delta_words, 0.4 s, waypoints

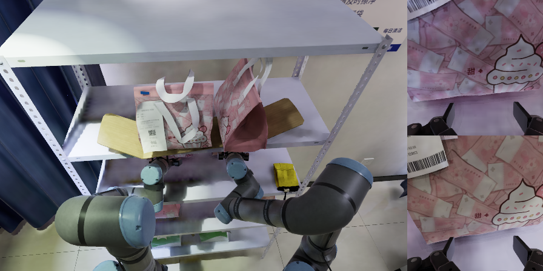R 150 997 792, 7 64 77, 100 -2 -7, 88. L -170 1004 754, 9 67 73, 100 -9 -3, 88. Camera 1062, 0 74 67, 100 0 0

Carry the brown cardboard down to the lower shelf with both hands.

R right 8 up 20 near 29 tipaway 2 cw 9 tipright 1 close 5 L left 10 up 13 near 34 tipnear 2 cw 7 tipright 5 close 5
